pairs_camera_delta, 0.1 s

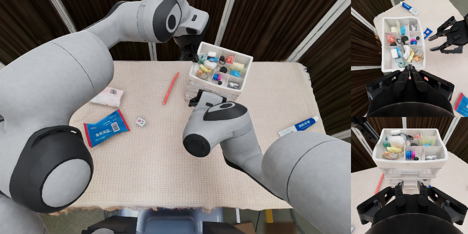R 132 -62 750, 25 -41 88, 94 33 -11, 42. L 73 -224 714, 37 37 85, -42 88 -20, 1. Camera 842, 2 -35 -93

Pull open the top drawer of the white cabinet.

R: position x=+2 y=-6 z=+5 rotation rx=+0.0 ry=+0.0 rz=+0.0 grip=+1 | L: position x=+0 y=+3 z=+7 rotation rx=+0.1 ry=+0.1 rz=+0.1 grip=-1
